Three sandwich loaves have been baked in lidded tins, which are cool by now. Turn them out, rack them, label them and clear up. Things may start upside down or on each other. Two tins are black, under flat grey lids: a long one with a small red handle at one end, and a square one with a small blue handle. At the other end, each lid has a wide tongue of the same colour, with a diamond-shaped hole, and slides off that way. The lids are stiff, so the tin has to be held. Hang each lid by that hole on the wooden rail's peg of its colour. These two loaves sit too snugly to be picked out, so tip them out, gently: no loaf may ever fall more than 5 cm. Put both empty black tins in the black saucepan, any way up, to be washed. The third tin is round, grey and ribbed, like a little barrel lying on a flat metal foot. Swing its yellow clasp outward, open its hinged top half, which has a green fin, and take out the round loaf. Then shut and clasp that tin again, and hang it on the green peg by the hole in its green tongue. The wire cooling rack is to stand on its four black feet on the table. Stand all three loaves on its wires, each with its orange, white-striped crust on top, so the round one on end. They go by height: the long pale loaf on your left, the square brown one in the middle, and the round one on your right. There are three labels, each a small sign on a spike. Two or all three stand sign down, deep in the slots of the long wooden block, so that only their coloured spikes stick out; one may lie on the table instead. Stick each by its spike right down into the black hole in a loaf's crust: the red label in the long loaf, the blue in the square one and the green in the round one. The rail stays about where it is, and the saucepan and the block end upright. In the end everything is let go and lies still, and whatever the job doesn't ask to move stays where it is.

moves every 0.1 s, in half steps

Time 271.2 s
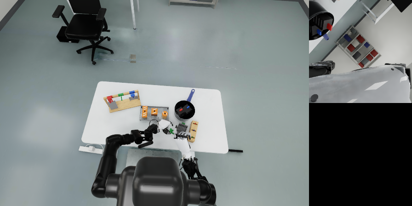C564 R545718311494527596430430515082e582747200 L538785328576559471536500593058e440725291

L499506501
L497504503
L499502504
L499502504
hold
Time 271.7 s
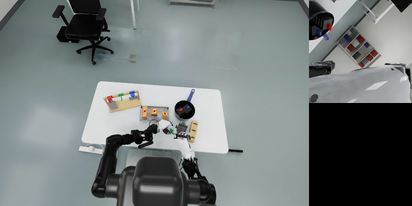C564 R545718311494527596430430515082e582747200 L538786328576559471535500594058e440725291

hold
L499508501
L497514500
L499516499
L499516499500498500500
L500514500
